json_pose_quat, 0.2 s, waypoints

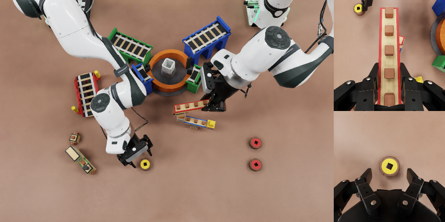R 717 -95 42, 39 29 -87, 60 -80 0, 76. L 549 146 243, 14 -39 -91, -99 -8 -12, 32. Camera 859 22 1059, -33 -1 -94, 0 100 -1
{"right": {"position": [0.717, -0.095, 0.042], "rotation": [0.080, -0.917, -0.306, -0.242], "gripper": 0.076}, "left": {"position": [0.549, 0.146, 0.243], "rotation": [0.094, 0.709, -0.673, 0.188], "gripper": 0.032}}

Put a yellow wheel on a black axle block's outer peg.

{"right": {"position": [0.731, -0.085, 0.021], "rotation": [0.083, -0.916, -0.306, -0.245]}, "left": {"position": [0.550, 0.146, 0.243], "rotation": [0.093, 0.709, -0.674, 0.188], "gripper": 0.000}}
